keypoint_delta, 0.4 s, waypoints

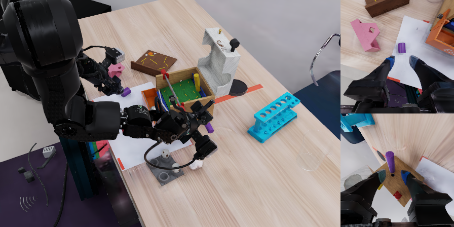R 81 705 637, 40 63 66, -68 69 -24, 36. L -165 726 793, 41 83 37, 67 0 -74, 35. Camera 771, 0 73 69, 100 0 0

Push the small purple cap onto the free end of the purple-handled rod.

R501500502503495501497502500 L513526510498500503504500497
